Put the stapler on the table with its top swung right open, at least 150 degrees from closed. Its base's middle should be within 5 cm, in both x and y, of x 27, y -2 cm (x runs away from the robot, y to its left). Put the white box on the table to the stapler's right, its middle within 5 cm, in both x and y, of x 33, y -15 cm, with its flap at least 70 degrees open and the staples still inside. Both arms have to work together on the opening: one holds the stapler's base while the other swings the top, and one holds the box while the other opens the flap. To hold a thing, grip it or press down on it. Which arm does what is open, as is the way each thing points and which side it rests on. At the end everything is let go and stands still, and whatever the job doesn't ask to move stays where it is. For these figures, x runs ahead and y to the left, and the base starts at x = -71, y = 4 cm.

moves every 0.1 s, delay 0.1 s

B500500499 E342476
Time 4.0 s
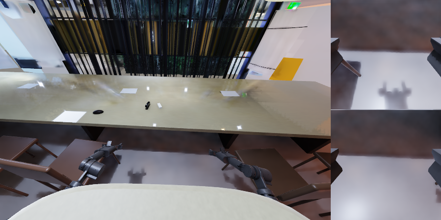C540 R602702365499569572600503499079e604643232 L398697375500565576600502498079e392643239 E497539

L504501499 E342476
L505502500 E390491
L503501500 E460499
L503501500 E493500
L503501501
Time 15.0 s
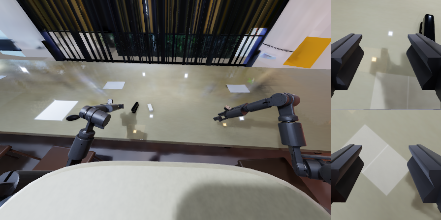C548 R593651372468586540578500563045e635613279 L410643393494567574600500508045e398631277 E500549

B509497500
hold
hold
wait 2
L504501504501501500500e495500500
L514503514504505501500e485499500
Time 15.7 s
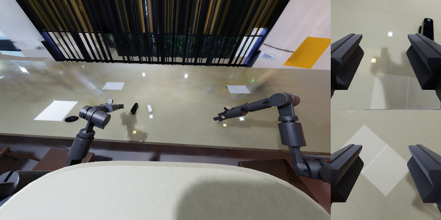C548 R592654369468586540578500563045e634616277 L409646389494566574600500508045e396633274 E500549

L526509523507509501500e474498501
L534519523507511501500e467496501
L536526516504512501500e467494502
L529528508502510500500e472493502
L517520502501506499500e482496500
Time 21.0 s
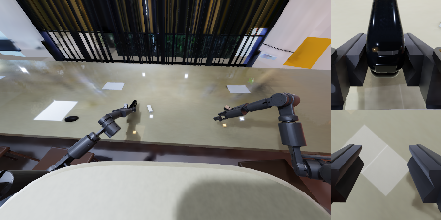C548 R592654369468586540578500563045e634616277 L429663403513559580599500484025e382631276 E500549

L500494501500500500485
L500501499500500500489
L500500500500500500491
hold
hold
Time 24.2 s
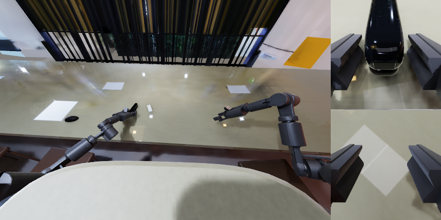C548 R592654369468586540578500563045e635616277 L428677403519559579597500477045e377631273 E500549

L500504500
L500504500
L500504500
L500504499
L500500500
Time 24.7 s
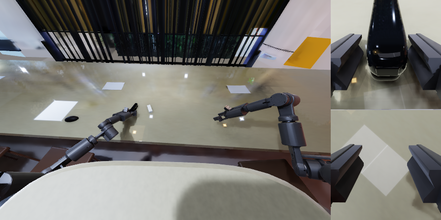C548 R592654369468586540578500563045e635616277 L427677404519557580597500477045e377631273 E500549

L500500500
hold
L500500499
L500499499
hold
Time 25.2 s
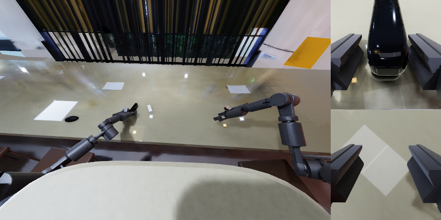C548 R592654369468586540578500563045e635616277 L427677404518558580597500477045e378631273 E500549

hold
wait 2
L500499499
L500499500500500500491
L500500500500500500491
L500499500501500500483
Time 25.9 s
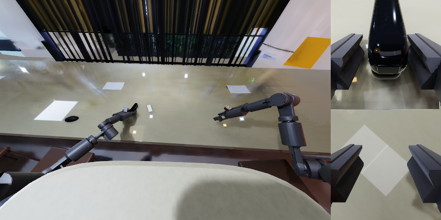C548 R592654369468586540578500563045e635616277 L427677404518558580597500477040e378631273 E500549

L500500500500500500483
L500500500500500500483
L499500500500500500483
L500500500500500500491
L500500500500500500491
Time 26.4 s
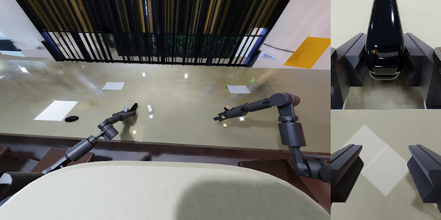C548 R592654369468586540578500563045e635616277 L428676404519557580597500477028e378631273 E500549

L500500500500500500491
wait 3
L500495500
L500490500
L500479500
L500471500
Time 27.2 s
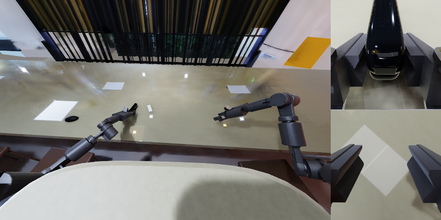C548 R592654369468586540578500563045e635616277 L427675403518559579598500478028e377631273 E500549

L501462501
L500458501
L500475501
L500494501
hold
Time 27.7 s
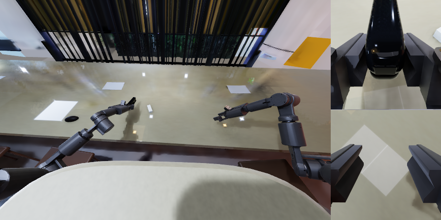C548 R592654369468586540578500563045e635616277 L427658404518558580598500478028e374627278 E500549

hold
hold
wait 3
B505496500
B509494500
B513491500
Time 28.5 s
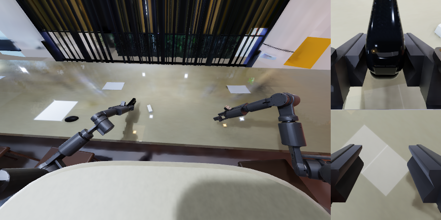C548 R592654370468586540578500563045e635616278 L427660403518559579598500478028e374628278 E500549

B515490500
B516489500
B516490500
B516490500
B516490500
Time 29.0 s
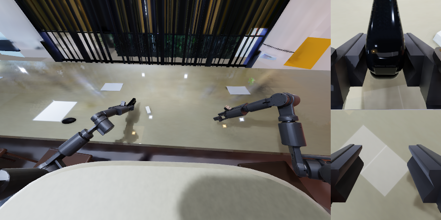C548 R594650369468586539578500563045e636612277 L428656402518559579598500478028e376623277 E500549

B516489500
B516489500
B517489500
B517489500
B517489500
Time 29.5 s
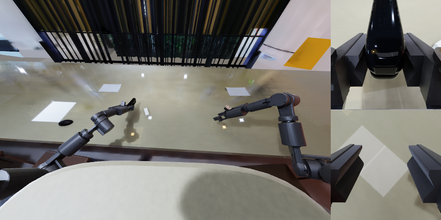C548 R593652369468586540578500563045e635613276 L428657402518559579598500478028e375625277 E500549

B516489500
B516490500
B516490500
B516490500
B516489500
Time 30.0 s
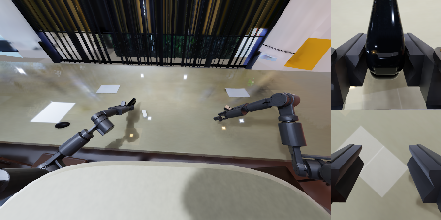C548 R594651369468586540578500562045e636613277 L429657403518559579597500478028e376625278 E500549

B516489500
B517489500
B517489500
B517490500
B516490500
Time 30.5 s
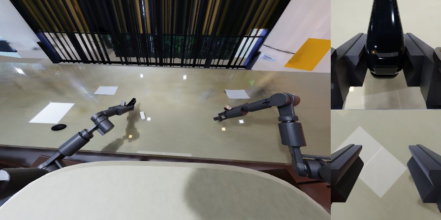C548 R591652373468586540578500563045e633614280 L426658407518559579597500478028e372625282 E500549

B516490500
B516489500
B516489500
B516489500
B516489500
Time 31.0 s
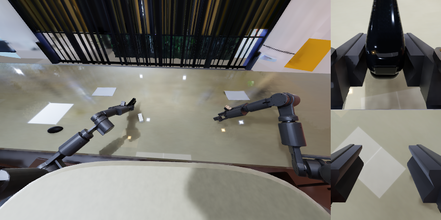C549 R594652369468586540578500562045e636614277 L429658404518559579597500478028e375625279 E500549

B516490500
B517490500
B517490500
B517489500
B512492500
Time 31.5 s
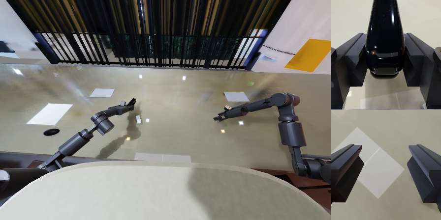C548 R596648370468586540578500563045e638609277 L431653403518559579598500478028e378621278 E500549

B508494500
B504497500
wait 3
L500501499e500500500
L501503497499502501490e499500500
L502506496497504502490e500499501
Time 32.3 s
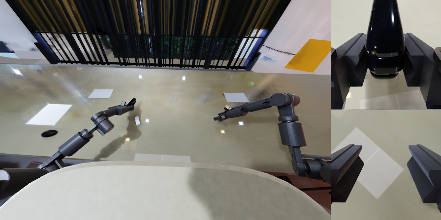C548 R591652368468586539577500563045e634614276 L426658401518559579597500478028e373625275 E500549

L503510494495505502490e500499502
L504511491495507502490e499499501
L507512489494510501490e498499501
L511512486494511501490e499498502
L514509485494512501490e499498502
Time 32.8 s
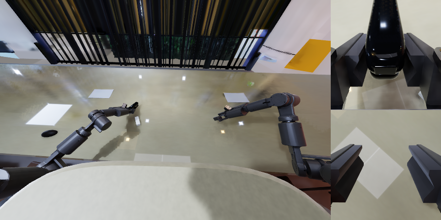C548 R591652368468586539577500563045e634614276 L429664396526567570593502463028e372625276 E500549

L516507483495515501490e499498503
L519504481496516499490e498498502
L522501480497517498490e499498502
L524496480498517497490e499498502
L525492480499517496490e499498503
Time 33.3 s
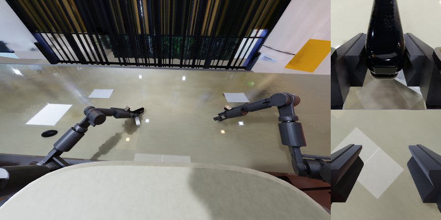C548 R591652368468586539577500563045e634614276 L439666385545572553577500436028e372624277 E500549

L525488480501518496490e499498502
L524485481503517495490e499498502
L522483482503515495490e499499501
L520483484503513495490e499499502
L518483487504512495490e499499501
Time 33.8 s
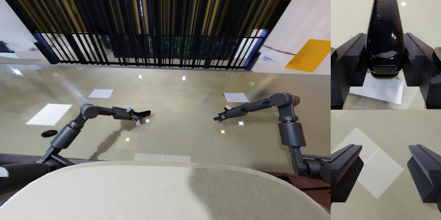C548 R591652368468586539577500563045e634614276 L451659375565566538552498414028e372622279 E500549

L514485489504510495490e499499500
L510488491503506496490e499500500
L505493495501503498490e500500500
L501498498e500499501
hold
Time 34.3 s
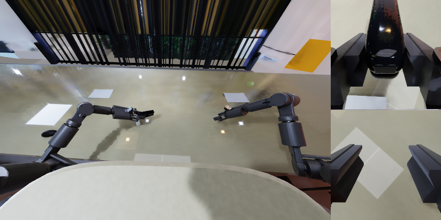C548 R591652368468586539577500563045e634614276 L457652370574559532540500408028e371622279 E500549

hold
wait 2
L502503499500501500490e501499502
L507510497499505501490e504498506
L512518493499509502490e508496512
L517524489499512503490e511495515
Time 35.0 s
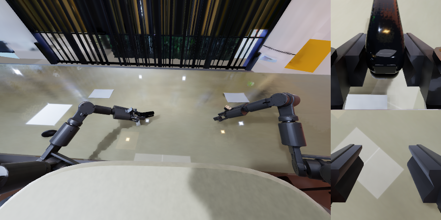C548 R591652368468586539577500563045e634614276 L458656370575560528535501406028e372621281 E500549

L520526486498515503490e515493519
L522526482498517501490e517490522
L524523479499518500490e517489522
L523519477499518499490e517487522
L520514477499518498490e517486521
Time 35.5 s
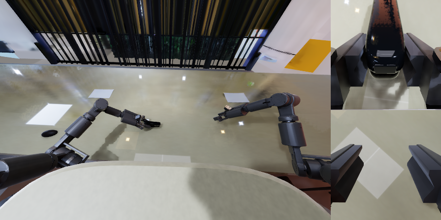C548 R591652368468586539577500563045e634614276 L469670360578563503504500400028e380617290 E500549

L517509479499516497490e516486519
L515505482500512497490e513489515
L511502487500509498490e509492510
L506501492500505499490e507494507
L503500497e502498502
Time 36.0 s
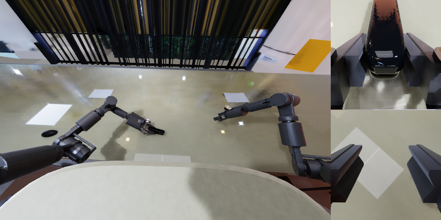C548 R591652368468586539578500563045e634614276 L476674351579560484480500402028e387611298 E500549

hold
hold
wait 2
L499501500
L500502500
L500503500
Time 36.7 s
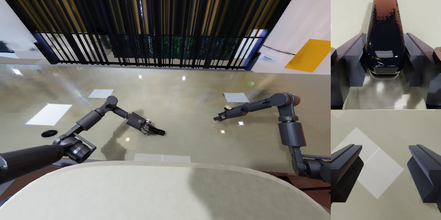C548 R591652368468586539577500563045e634614276 L477673350579560483479500402028e388611299 E500549

L499504500
L500504500
L500500500
L500500500
hold
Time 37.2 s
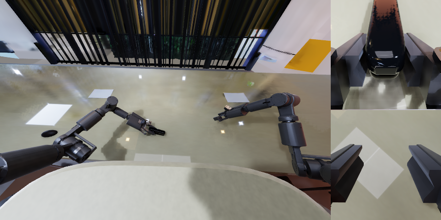C548 R591652368468586539577500563045e634614276 L477674350579559483479500402028e388611299 E500549

hold
L500502500
L500503500
L500500500
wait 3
R491502501499499501500e495499505
R465507502497496503500e483500512
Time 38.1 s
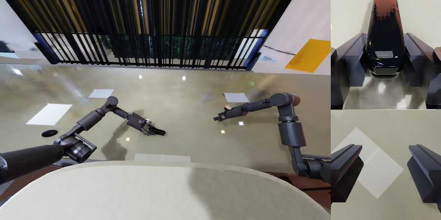C548 R590652368468586539577500563045e632614277 L478674350579559483479500402028e388611299 E500549

R432512502495492506500e469500521
R403513499493488508500e455498527
R382512491493484507500e444493531
R371509482494481504500e436486532
R372506471496478499500e432478531
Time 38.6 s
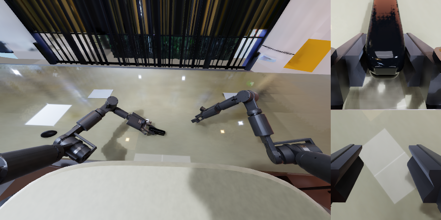C548 R544659366452585520561516577045e612611289 L478674350579559483479500402028e388611299 E500549

R383504464500477494500e432471526
R401503463503479491500e435467519
R423503467506481489500e442466513
R446503475508484489500e452469507
R465502484507488491500e465476503
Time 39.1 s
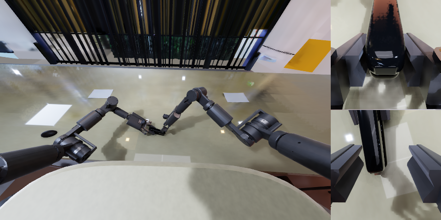C548 R491662350460592505530508595045e580597301 L478674350579559483479501402028e388611299 E500549

R482501492505493495500e479485501
R493500497502498498500e493495500
hold
hold
hold
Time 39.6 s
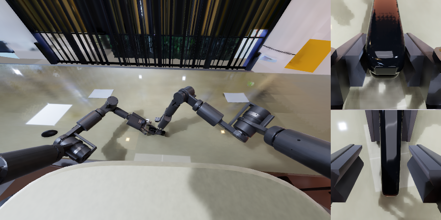C548 R484663347467594507522500598045e571591302 L478674350579559483479501402028e388611299 E500549

hold
R497505502
R494510503
R496506502
R496506502
R495510503
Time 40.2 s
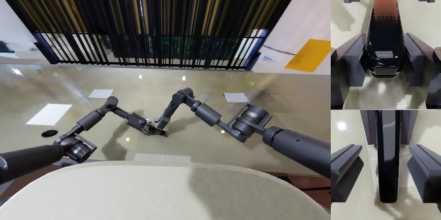C548 R482666348467594507522500598045e569590302 L478674350579559483479501402028e388611299 E500549

R496506501
R496506501
R494510503
R496507502
R498501500500499500495
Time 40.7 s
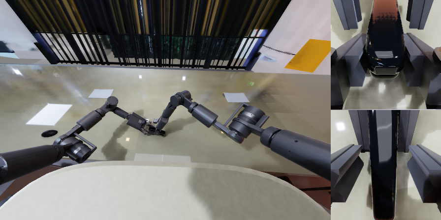C548 R480670350467594508522500598045e565589301 L478674350579559483479501402028e388611299 E500549

R499500500500499500495
R500500500500500500492
R500500500500500500492
R500500500500500500492
R500500500500500500492
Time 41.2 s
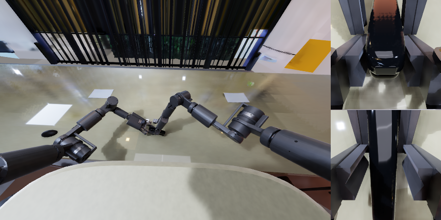C548 R480671350467594507521500598033e564589300 L478674350579559483479500402028e388611299 E500549

R500500500500500500492
R500500500500500500492
R500500500500500500492
R500500500500500500492
R500500500500500500495
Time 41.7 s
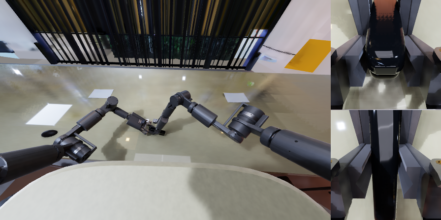C548 R480670350467594507521500598023e565589301 L478674350579559483479500402028e388611299 E500549

R500500500500500500495
R501496500500500501506
R502493500501500502500
R506487499501500504500
R509482498501500505500
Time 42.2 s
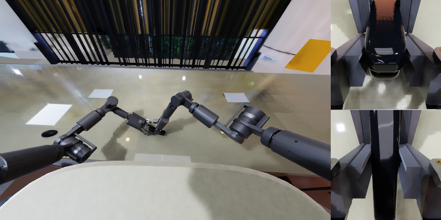C548 R481669349465593508521500598023e568591301 L478674350579559483479501402028e388611299 E500549

R513482498501500505500
R516484497501500505500e535507506
R519487496501500505500e536507504
R521489497501500505500
R518494498500500504500
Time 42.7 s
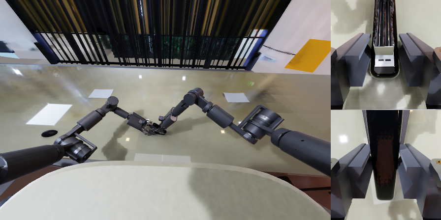C548 R487659348455589510522500598024e584596302 L479674350579558483478501402028e388611299 E500549

R515497497500500503500
R514497497501500503500
R511499499
R511501498500500502500
R513500497500500503500
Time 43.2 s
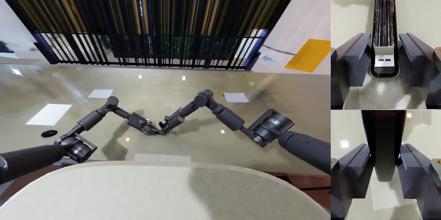C548 R494656346449585511521500598024e595600301 L479674349579558483478501402028e388611299 E500549

R516501498500500503500
R511501498
R511503498500500502500
R513504498501500503500
R515505497501500503500
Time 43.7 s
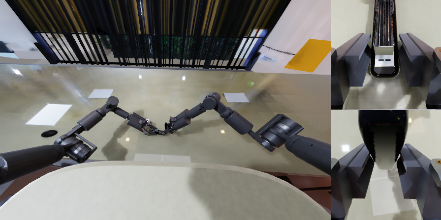C548 R500656345445582512520500598024e604603298 L479674349579558483478500402028e388611299 E500549

R510504498
R510505498500501502500
R511506498500501503500
R513508498500500503500
R509506498
